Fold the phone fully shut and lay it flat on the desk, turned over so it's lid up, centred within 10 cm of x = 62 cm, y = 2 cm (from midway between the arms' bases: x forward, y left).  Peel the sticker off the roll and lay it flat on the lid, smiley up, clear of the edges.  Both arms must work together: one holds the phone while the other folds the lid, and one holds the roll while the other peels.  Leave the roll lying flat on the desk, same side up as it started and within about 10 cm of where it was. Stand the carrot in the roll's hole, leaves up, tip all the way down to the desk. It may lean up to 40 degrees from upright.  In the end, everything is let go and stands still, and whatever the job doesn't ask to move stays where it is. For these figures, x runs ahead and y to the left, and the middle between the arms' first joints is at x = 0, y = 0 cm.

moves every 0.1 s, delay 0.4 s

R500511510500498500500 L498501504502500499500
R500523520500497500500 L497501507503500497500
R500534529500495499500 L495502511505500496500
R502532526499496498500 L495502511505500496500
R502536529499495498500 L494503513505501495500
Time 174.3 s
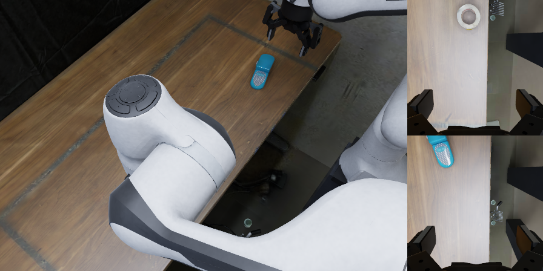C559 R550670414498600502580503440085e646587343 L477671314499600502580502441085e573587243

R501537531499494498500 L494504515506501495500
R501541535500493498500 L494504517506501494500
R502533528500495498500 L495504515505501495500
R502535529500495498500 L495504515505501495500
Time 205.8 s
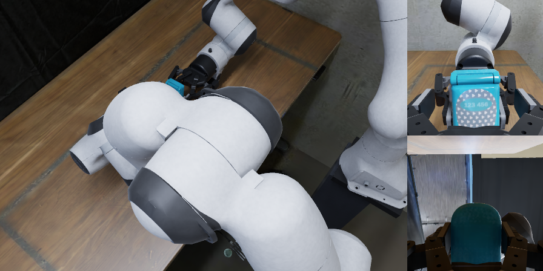C559 R476710403441501419581499441050e579616421 L478701406559520578580500440082e500601298

L493499495
L493499495
L494498495
L495498495
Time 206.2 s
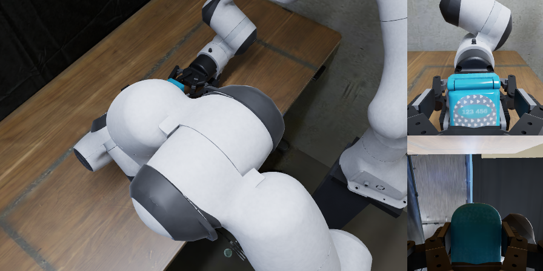C559 R476710403441501419581499441050e579616421 L479701407559521578580500440082e500601299

L496498496
L498498497
L501498498
L503498499
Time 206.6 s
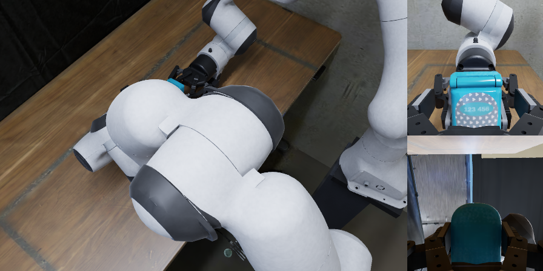C559 R476710403441501419581499441050e579616421 L478702407558521579581499441082e500601299

L503498499
L503498499
L502498499
L502498499
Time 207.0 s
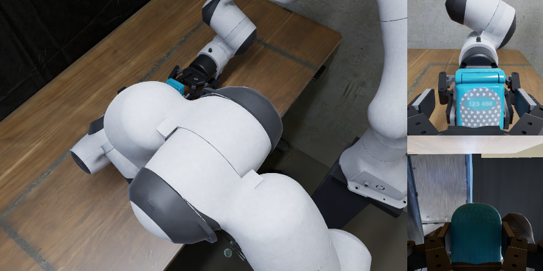C559 R476710403441500419581499441050e579616421 L477702406557521579581499442082e500601298

L501498499
hold
hold
hold
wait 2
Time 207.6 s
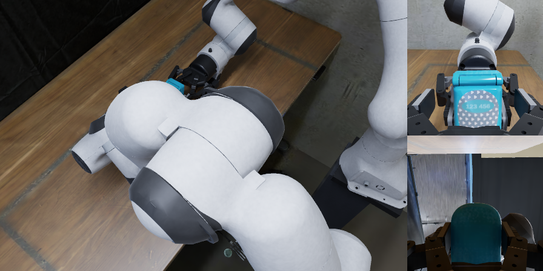C559 R476710403441500419581499441050e579616421 L477701406557521579581499442082e500601298

L500500500500500500460
L500500500500500500460
L500500500500500500460
L500500500500500500460
L500500500500500500460
L499501501500500501460
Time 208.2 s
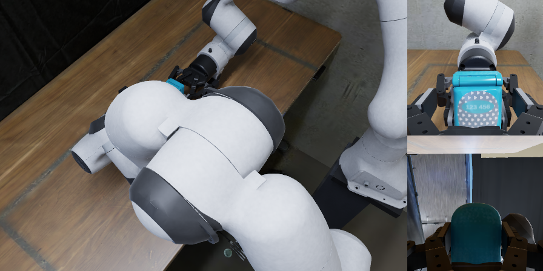C559 R476710403441500419581499441050e579616421 L477701406557521579581499442068e500601298

L499501501500500501460
L499501501500500501460
L499501501500500501460
hold
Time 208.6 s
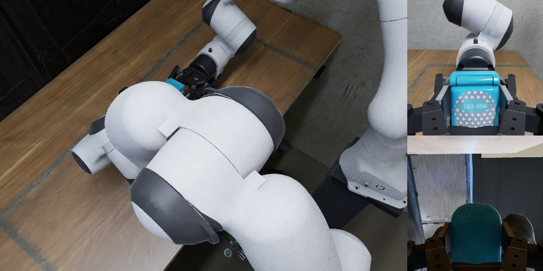C559 R476710403441500419581499441050e579616421 L478701405558521579581498441049e500601298

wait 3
R500500499500500500536
R500500499500500500536
R500500499500500500536
R500501501500500500527
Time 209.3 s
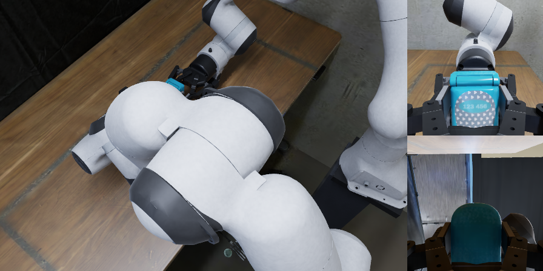C559 R476710403441500419581499441050e579616421 L478701405558521579581498441049e500601298

R501501503501501500518
R501501504501501500509
R501501504
R501501504
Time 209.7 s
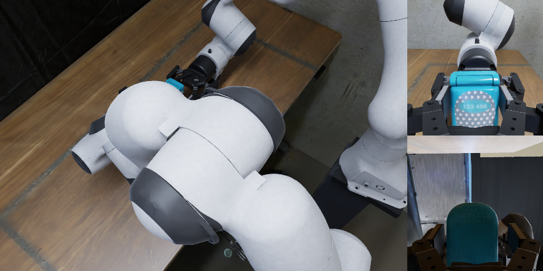C559 R476710402442500419581499442076e579616421 L477701406557521579581499442049e500601298

R501501504
R501501503
R500501502
hold
hold
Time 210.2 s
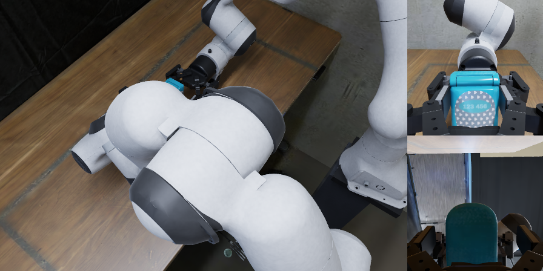C559 R476710402442500419581499442085e579616421 L477701406557521579581499442049e500601298

R509501511504500497500 L497499496
R519501523508500495500 L494498492
R524500529510500493500 L492497489
R528499520514501490500 L488501486496500503490
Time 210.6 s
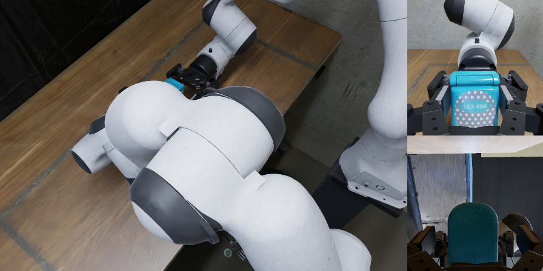C559 R476710403441500419581499441085e580615421 L477701406557521579581499442049e500601298

R531500506516501487500 L485504485492500505490
R533502488519501484500 L484509487487500509490
R535503478520500482500 L483513490482500511490
R536503473521500481500 L484516493479500513490
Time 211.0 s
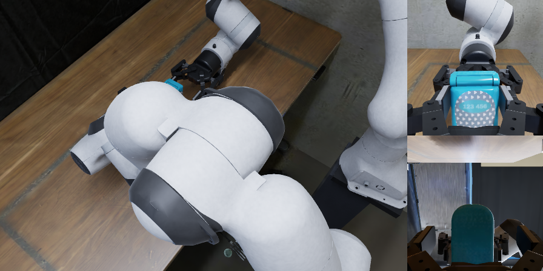C559 R482713411441512420581501441085e582611419 L476702404557524579581500442049e501600297

R537503472522501481500 L486518495478499513490
R538503473522501481500 L487519496478499514490
R539503475522502482500 L486520495478499514490
R540504476522502482500 L485520494478499514490
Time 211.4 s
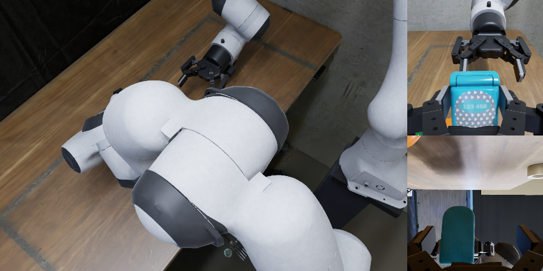C559 R489716408444532424581500441085e585602411 L471706401554540574581501441049e502599297

R540504477522502482500 L484520494478498513490
R540504477522502482500 L483520494478498513490
R539504476521502483500 L483521494478498514490
R538504476521502483500 L483522494479498514490
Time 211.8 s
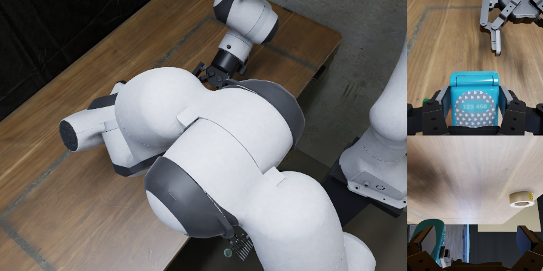C559 R498719402451557434580500440085e589592397 L467713400546562563580501440049e506598299

R539504476522503483500 L482523495479497514490
R539505477522503483500 L482525495479497514490
R539505478522503484500 L480527496478497514490
R529502484516503489500 L480528496478497515490
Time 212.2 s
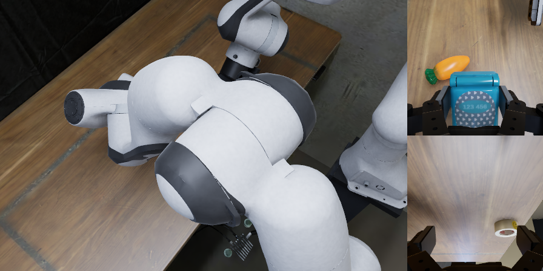C559 R508722396462577449580500440085e594585383 L463718398535581548580501440049e510598303

R520499491509503493500 L479529497478497515490
R512498498504503497500 L479529497479497515490
R507498502502503498500 L478529497479497516490
R505499502501502499500 L479532498482497514490
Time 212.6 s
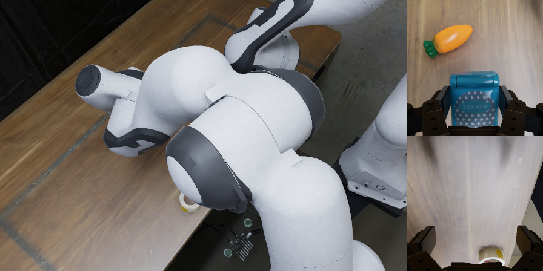C559 R517724390475591467580500440085e598582373 L459723396522593529580500439049e513599308

R505500501 L481532498485497512490
R504500500 L484528499489497508490
R503499500 L486526499493497506490
R502499500 L488522499496497504490
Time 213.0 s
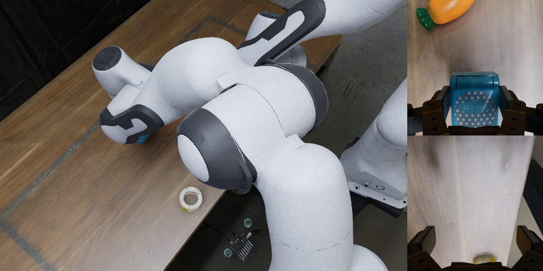C559 R519724389477592470579500439085e601581369 L455730394508599510579500439049e516603314

L490520498497497503490
L491517498497497502490
L492516499498497502490
L493515499498497502490
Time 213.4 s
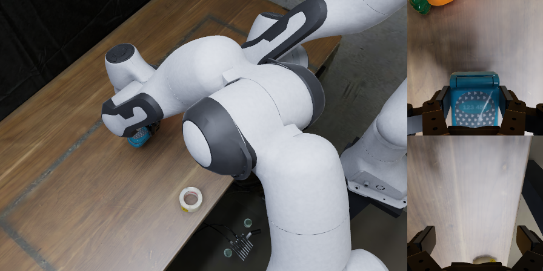C559 R520724389477593470579500438085e601581369 L453737394502600502580500439049e517608320

L493515499498497502490
L494514499499497502490
L494512500499497502490
L494509500499497502490
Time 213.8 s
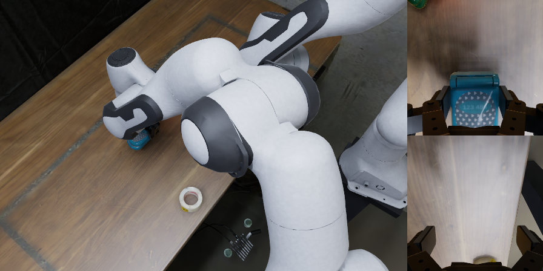C559 R520723389477593471579500438085e601581368 L452740394502600501580499440049e516610321

L495507500499497501490
L495506500499497501490
L496505500499497501490
L496506499499497501490
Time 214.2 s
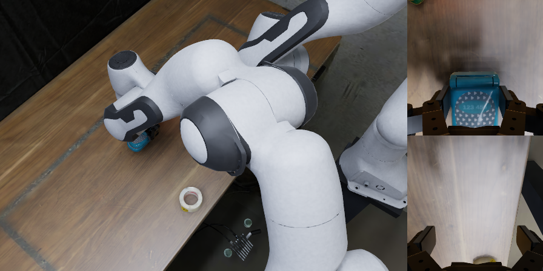C559 R520723389477593471579500438085e601581368 L452743394501600501580500440049e516611322

L496505499
L496504499
L497502500
hold
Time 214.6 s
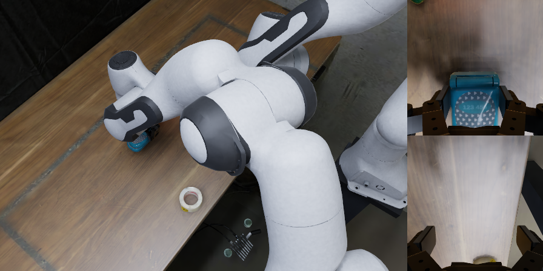C559 R520723389477593471579500438085e601581368 L452743394501600501580500441049e516612323

hold
hold
hold
hold
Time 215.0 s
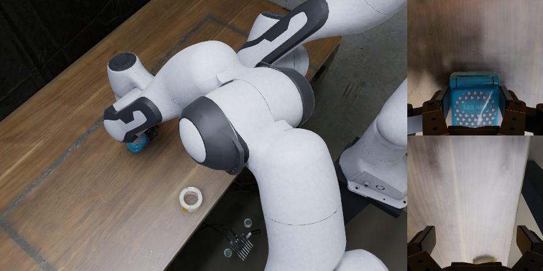C559 R520723389477593471579500438085e601581368 L451744394500600501581500442049e515613323

hold
hold
hold
L500502498
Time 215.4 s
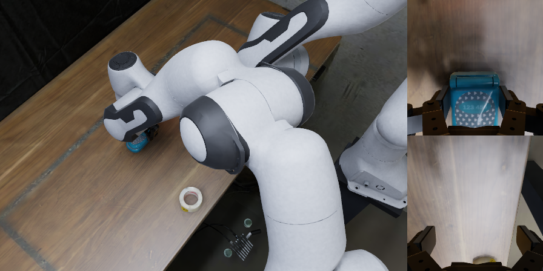C559 R520723389477593470579500438085e601581368 L451744394500600500581500442049e515613324

L501505499
L501507499
L501509499
L501511499
L501514499
L500500500
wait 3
L500500500500500500524
L500500500500500500524
L500500500500500500524
L500500500500500500516
L500500500500500500507
hold
hold
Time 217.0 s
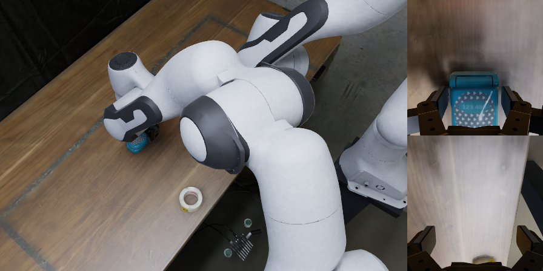C559 R520724389477593470579500438085e601581369 L451744394500600500581500442065e515613324

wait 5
L500485498
L500471495501500499500
L501463494
L502462478503500496495
L504467462504500494495
L506474452505500493500
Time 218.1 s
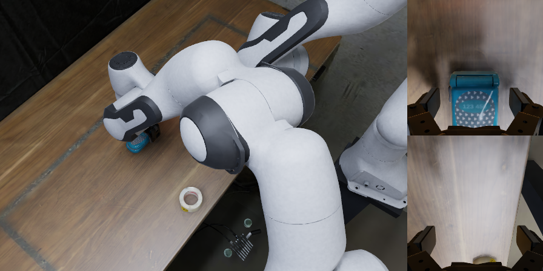C559 R520723389477593470579500438085e601581369 L450743395499600500581501442072e516612323

R493503488503500498500 L508479446507501492495
R486507475505500496500 L511480446509501491495
R481510466507501495500 L513481449510502492500
R477512461509502494500 L513481449511502492495
